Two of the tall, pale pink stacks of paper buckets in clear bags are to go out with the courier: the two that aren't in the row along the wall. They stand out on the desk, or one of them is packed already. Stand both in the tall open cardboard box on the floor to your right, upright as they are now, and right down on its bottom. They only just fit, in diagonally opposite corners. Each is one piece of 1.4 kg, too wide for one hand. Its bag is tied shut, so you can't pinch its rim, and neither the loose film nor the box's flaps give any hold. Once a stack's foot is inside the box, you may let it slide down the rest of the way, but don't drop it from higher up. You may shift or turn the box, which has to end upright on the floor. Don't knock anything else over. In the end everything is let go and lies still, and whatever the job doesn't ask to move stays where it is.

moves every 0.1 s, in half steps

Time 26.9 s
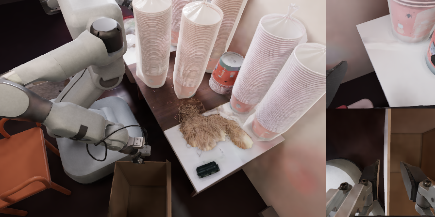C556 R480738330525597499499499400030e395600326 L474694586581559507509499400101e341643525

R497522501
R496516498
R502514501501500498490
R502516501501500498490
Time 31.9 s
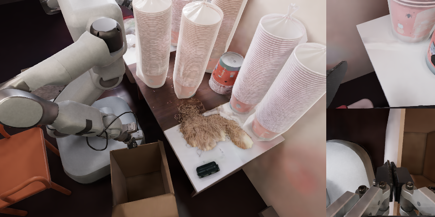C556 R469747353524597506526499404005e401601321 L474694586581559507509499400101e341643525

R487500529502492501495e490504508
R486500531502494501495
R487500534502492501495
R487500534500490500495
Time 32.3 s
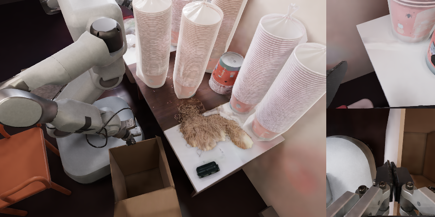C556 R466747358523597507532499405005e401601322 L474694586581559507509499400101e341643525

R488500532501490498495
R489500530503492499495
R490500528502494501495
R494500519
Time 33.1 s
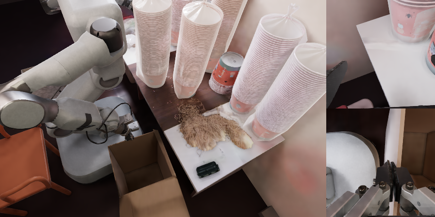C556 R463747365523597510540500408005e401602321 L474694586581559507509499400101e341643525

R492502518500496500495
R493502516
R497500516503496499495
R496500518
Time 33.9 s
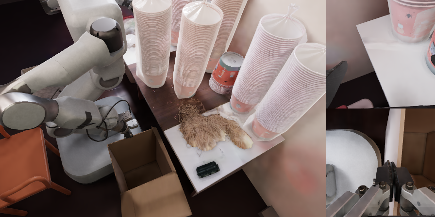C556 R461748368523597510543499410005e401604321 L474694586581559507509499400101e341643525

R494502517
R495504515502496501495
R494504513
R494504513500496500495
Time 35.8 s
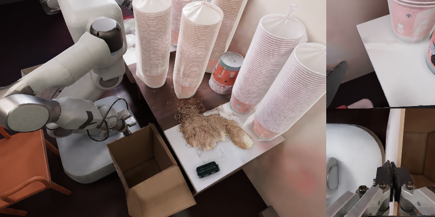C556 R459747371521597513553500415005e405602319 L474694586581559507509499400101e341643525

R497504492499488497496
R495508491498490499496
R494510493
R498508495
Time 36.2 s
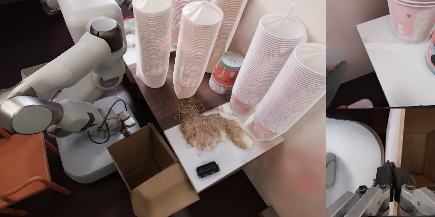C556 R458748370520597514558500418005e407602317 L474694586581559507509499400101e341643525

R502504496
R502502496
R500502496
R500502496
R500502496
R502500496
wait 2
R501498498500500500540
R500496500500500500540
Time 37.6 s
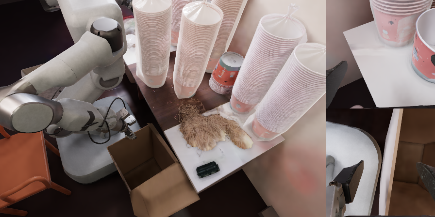C556 R462743372526594520567497426078e410597315 L476690577582556495496496400101e341640527

R506458536519446473529 L514466414496534494500
R504466535522436466516e530476487 L513470416494532493500
R500476529523436462506e517500492 L511474422494530495500
R500484524522440461500 L511476426495528496500
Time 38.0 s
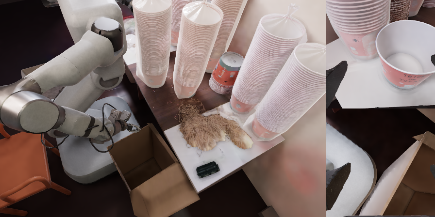C556 R464735382535580550591485461100e417594312 L479684561581552474474493404101e341636531

R504486526524440460500 L508480429496526494500
R508486530528440458500 L508480429496526494500
R508490526526446461500e523562488 L507482435496524494500
R507492523524454467500 L509482441496522494500
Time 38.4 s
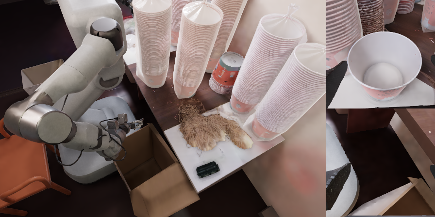C556 R466730389529557577592461494100e426603309 L480681548578548459458492410101e343634534

R510486526525452468500 L507484440496522494500
R512482532528448467500e689544460 L505482434496522494500
R512474536529440465500e723538473 L505482425494524493500
R505470537529436465500 L506480419494528493500
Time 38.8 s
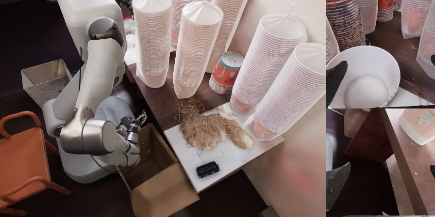C556 R469723397507533594576437517100e455612305 L481677534572543445443491418101e345633538

R514460541525434463500 L505480415493530490500
R525450546520434461500e627504520 L504478412493530490500
R536434551514436454500e643458529 L501480410493528490500
R536422556510438448500 L499478410494528489500
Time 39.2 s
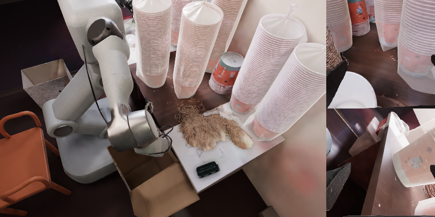C556 R475712406471525592539415535100e484608311 L482673517562536430428492431101e349632543

R532416556505444441500 L498480416495526491500
R528414554502448437500 L498482422495524491500
R512420541496450435500e613322638 L497482433495522491500
R527418543502456431500 L497486439494518493500
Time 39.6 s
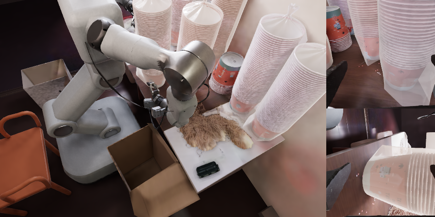C556 R483697416455542579483409538100e514577335 L482670503553530420417495444101e354631548

R526426540504460432500 L497486448496516494500
R531428543505462430500 L495486452496514494500
R528434539505460430500 L496486459498512495500
R527436538507458431500 L496488461497512497500
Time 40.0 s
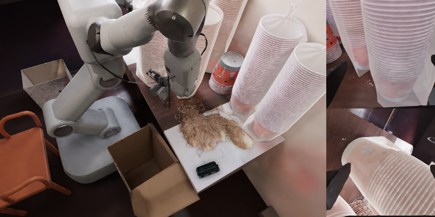C556 R488685422459559569437426526100e509552346 L481668495547526416413497451101e357632550

R527440536506456433500 L497488463498510495500
R529444537506456433500 L498490466498510495500
R529448537505454434500 L496490470497510497500e514504508
R525448537504452436500 L497490472497508497500e514502508
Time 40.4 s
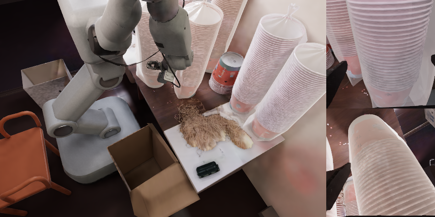C556 R495673430471576558405470493100e492534353 L481666488541523412410498457101e360634551

R521456531502456446500 L497492477497506497500
R517464525502462457500 L500494480499504497500
R514476517501476470500 L499496487
R509484513501484478500 L500496491499504497500
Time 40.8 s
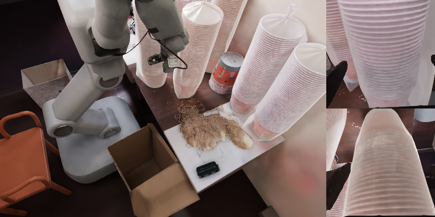C556 R498667434480583553405496470100e481527356 L480664484539522411408499460101e361635551

R504492506502492490500 L500498496
R502496505 Le502494505
Re499496506 Le500490504
Re500496509
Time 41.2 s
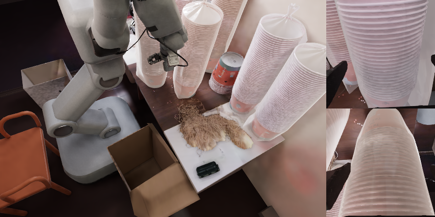C556 R498667434481583553406500467100e480527357 L480664484538521410408500461101e361635552

hold
hold
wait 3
R497500512 L505500489
R492500523 L511500476
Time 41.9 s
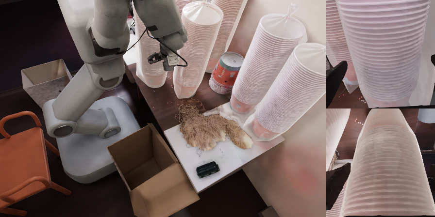C556 R498667436482582554405500469100e481526358 L481665483539522410408500460101e362636552

R486502535 L514498458
R483502543 L517496448
R483500538 L514494454
R485498528 L511494466
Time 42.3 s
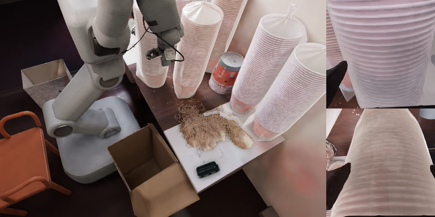C556 R496666444482582554405499469100e484526361 L484664475538522410408500460101e365641551

R492496518 L508494477
R494494513 L505492485
R497492507 L502490490
R498490505 L502488490
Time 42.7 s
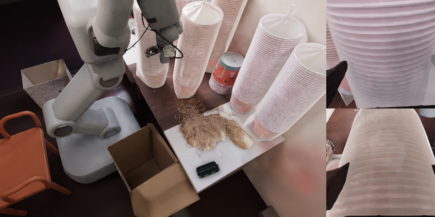C556 R494665446481582554405499468100e484526362 L485663473538522410408500461101e366643550

R499488506 L501488492
R500488504 L501486492
R500486504 L501484494
R499484506 L501482494
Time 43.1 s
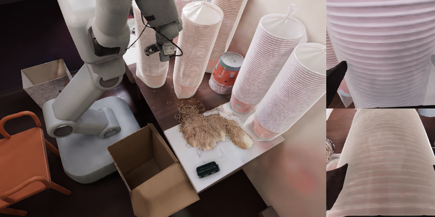C556 R494663446481583553405499469100e482525362 L486661472538522410408499461101e366643551

R499484508 L502480495
R500484509 L502480495
R500482511 L500478496
R499482513504498500500 L501478494
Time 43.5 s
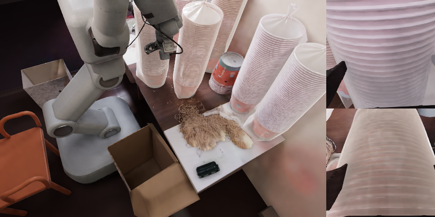C556 R494661447482583552405499469101e479524362 L486659471538522410408499461101e366642551

R496482514506498501500 L501480494497500497500
R495482515506498501500 L500480491
R494482517508498501500 L499478488495502496500
R491482520508498501500 L497476488495502498500
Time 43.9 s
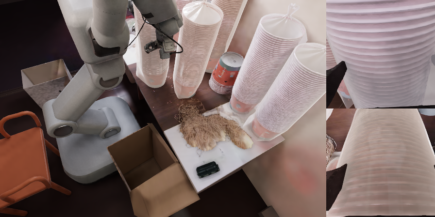C556 R494660447482583553405499469102e478525360 L486658472538522410408500461101e366642551

R490478522508496501500 L496474485495502498500
R490476522508496501500 L494472484495502496500
R490468522508496501500 L494466484495502496500
R490462522508496501500 L494460484495504496500
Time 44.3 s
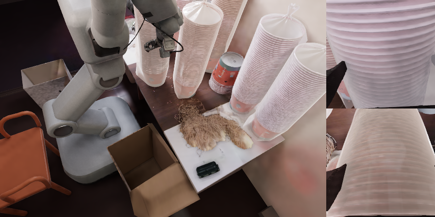C556 R494658447482582553405499469103e476524359 L486656472539522410408499460101e366641552

R491454520509496500500 L494452484495504496500
R491448520509496500500 L494446484
R491452520507496499500 L492450483
R491458520506496501500 L494456484
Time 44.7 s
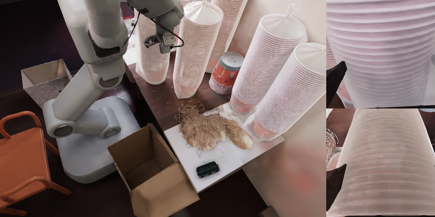C556 R494652447482582554405499470103e469524356 L486650472538521410408499461101e367640553

R491470520508496501500e490506483 L494468484
R491480520509496500500e500506485 L494476484
R489484519508496501500 L492482483
R489484519506496501500 L492482483
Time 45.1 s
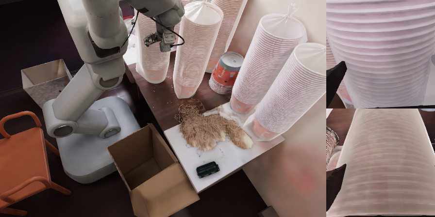C556 R495650448482582554405499470103e468525355 L486649472538521410408500461101e367639553

R489484519506496501500 L492482483
R489484519508496501500 L492482483
R489484519508496501500 L492482483
R489484519508496501500 L492482483
R489486519508496501500 L492482483
R489486519508496501500 L492482483
R489484519508496501500 L492482483
R489484519508496501500 L492482483
R489484519508496501500 L492482483
R491486505508496501500 L493482471
R493486492508496501500 L495480458
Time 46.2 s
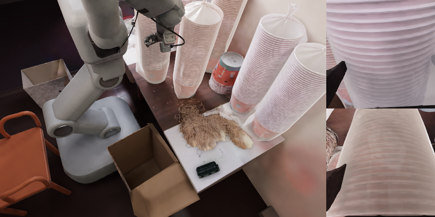C556 R495650447482582554405499469103e468525354 L486648471539521410408500460101e367639553

R496486474508498501500 L498480440496506498500
R499486462508498501500 L503480429497506497500
R501486444508500501500 L510480410495508496500
R502488431508502501500 L511480397495508496500
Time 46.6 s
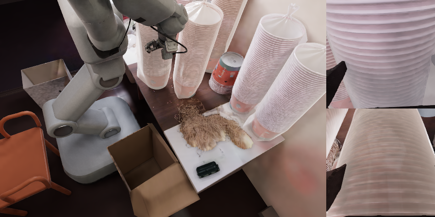C556 R497650433483582554404499470103e458528347 L489648458536522409407499463101e376649551

R502488422508504501500 L511478387495508496500
R502488418508504501500 L510478384495508496500
R501488415510504502500 L510478380495510496500
R500488412510504502500 L508478379495510496500
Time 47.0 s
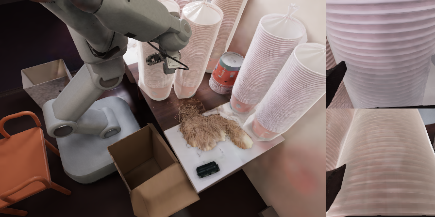C556 R500650412485582555403499474103e445531342 L492648437533522408406499466101e391663545

R498490411508504501500 L505478377495510496500
R497490413508504501500 L503480376495510496500e600542464
R495492419508504501500 L500480382497510497500e600530468
R495494423508504501500 L498482387497510497500
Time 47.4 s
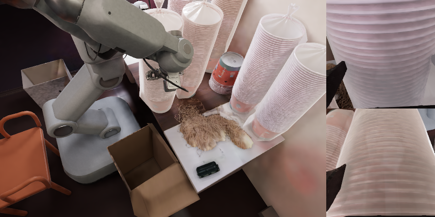C556 R501650391487582555402499479104e435534340 L495648415529522407405499470101e410671538

R491496422509504500500 L496484386499510497500
R491498417509504500507e461536469 L494486381499510497500e604518450
R488498414507506499500e455544464 L490486380499512497500e606506453
R489500416507506499500 L490490381499512497500
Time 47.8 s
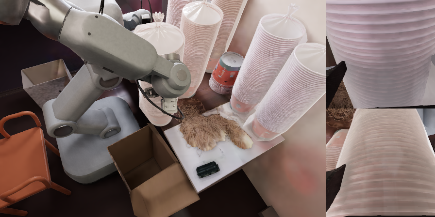C556 R500651369491582556401500484104e428540336 L495648394524524406403500475101e428675528

R481504415507508499500 L483492381495514498500
R477506415507510499500e458542477 L478496383491516496500e575500446
R471512417506512496500e447550476 L473500385485518495500e565492459
R471516419507512494500 L469506388483518494500
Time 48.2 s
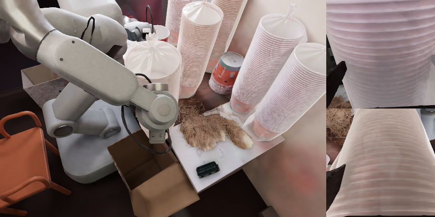C556 R495654348497582556400500493104e421547333 L493650373515518403401501485101e440675519

R470526430506512496500 L468518396483518494500
R474534436506510496500 L469528403484516497500e528506451
R481538459506506496500e467558472 L474528425487512499500e523502464
R490536478506504496500e467562470 L480526443490510498500
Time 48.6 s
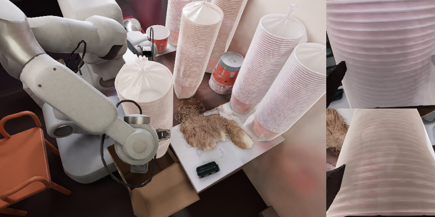C556 R489660333501583556400501501104e416553330 L489657358508511401400501492101e445676511

R501526498506500496500 L486514463493506497500
R504518506506498496500 L489504471492504499500
R504506515506498496500e492524490 L489490480494502499500
R506500520505498498500e490518493 L489480486494502499500
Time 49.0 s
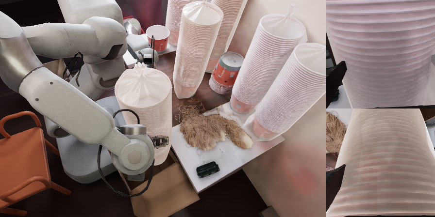C556 R489665329503583556400502502104e414559327 L488663354506510401400502494101e445677509

R507496523505498498500 L490474489495502498500
R507496523505496498500 L490472489495502498500
R507496523505496498500 L490472489495502498500
R507496523505496498500 L490472489495502498500
R505496524505496498500 L490472489495502498500
R505496524505498498500 L490472489495502498500
R505496524505498498500 L490472489494502499500
R505496524505496498500 L490472489494502499500
R506496525507496499500 L490472489495502498500
R506496525507496499500 L490472489495502498500
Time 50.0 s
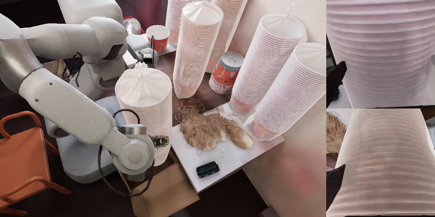C556 R489665329503583556400502502104e413560327 L489663354506510401400502494101e445677509

R505496524505498498500 L490470489495502498500
R505496524506498496500 L489470491493502497500
R505496524505498498500 L489470491493502497500
R506496525505496498500 L489470491494502499500
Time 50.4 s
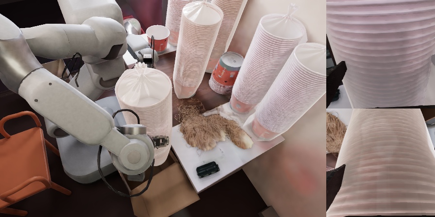C556 R489665329504583556400502503104e413560327 L489663354506510401400502494101e445677509

R505496524505496498500 L489472491494502499500
R505496524507496499500 L489472491494502499500
R504506520506496501500 L489476486493502501500
R504514515505496502500 L488480482492502503500
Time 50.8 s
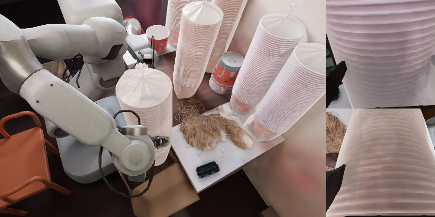C556 R489666329503583556400502502104e414561326 L489664354507510401400501494101e444678509

R505530509504496500500 L488498473491502500500
R507542503505496498500 L489510466487502499500
R511552505505494498500 L492524468490500498500
R514554508505494498500e513552466 L495532472492500499500
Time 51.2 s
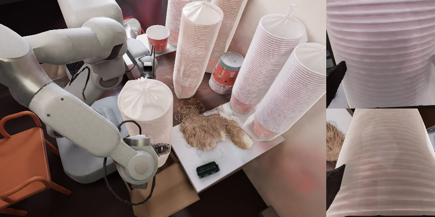C556 R490675326502583555400501501104e417565321 L489672351508507401400501492101e442679506

R517554516505492498500e513554466 L497532477494498499500
R520556520507492499500 L501532478
R523556521508492497500 L504532482496496500500
R522554523508490497500 L504532482496496498500
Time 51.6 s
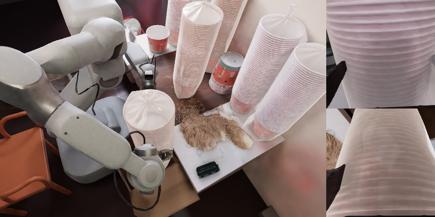C556 R492685325500583555400501498104e420573316 L491682350510508401401501490101e440681505

R516540523510490498500 L499516482496496500500
R516526523510492498500 L498502484
R510510522507494499500e502530490 L494484484495500498500
R507500523505496498500e494522495 L494474484495500498500
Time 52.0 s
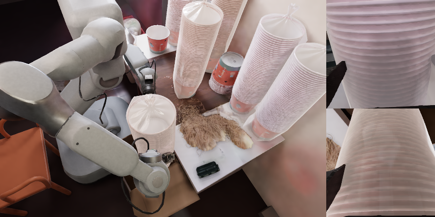C556 R494692324498582557400501495104e424579312 L492690349513509401401501487101e438682504

R505494522505496498500 L491468485493500497500
R504494521505496498500 L491468485492502499500
R505494524505498498500 L491466485492502499500
R505494524505498498500 L491466485494502499500
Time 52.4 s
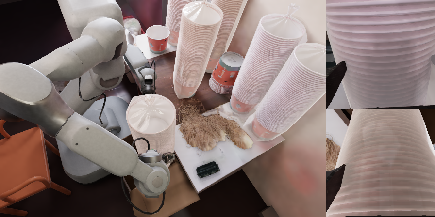C556 R494692324498582557400501495104e423580312 L492690349513509401401501487101e438682504

R505494524505498498500 L491466485495502498500
R506494525505496498500 L493466486493502497500
R506494525505496498500 L493464486493502497500
R505496524505496498500 L493466486493502497500
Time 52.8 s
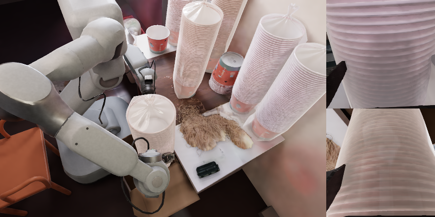C556 R494692324498582557400501495104e423580312 L492690349513509401401501487101e438682504

R505496524505496498500 L491466485493502497500
R505496524505496498500 L491466485493502497500
R505496524505496498500 L491466485492502499500
R504496502503498499500 L499484497496500498500
R501498478497500501500 L505504509500498500500
R502498481 L503502508
R502500486 L502498505
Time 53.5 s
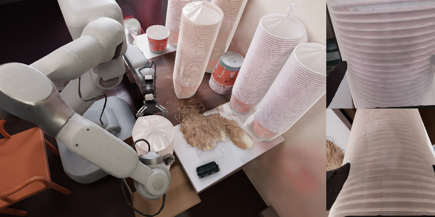C556 R494692322498583556400500495101e424580312 L493692351514509401401501486101e438682504

R500500500 L500500500500500500500
R500500500 L500500500
R499500497500500500514 L499506502
R500500496 L499504502
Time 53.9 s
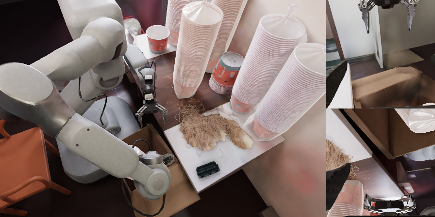C556 R494692322497583556400500495101e424580312 L493692351514509401401501486101e437682505

hold
hold
hold
hold
